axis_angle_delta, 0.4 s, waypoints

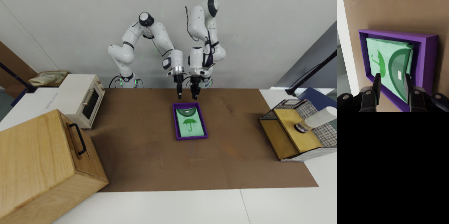R 393 96 107, 78 7 -62, -63 0 -78, 36. L 393 209 104, 57 4 -82, 81 14 56, 36. Camera 1017 -31 799, -58 4 -82, 2 100 4

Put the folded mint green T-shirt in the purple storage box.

right position: -1.7 -3.5 7.1; rotation: -0.10 0.99 0.01 14.4; gripper: 3.6
left position: -2.4 2.4 7.9; rotation: -0.04 0.99 -0.11 11.3; gripper: 3.6
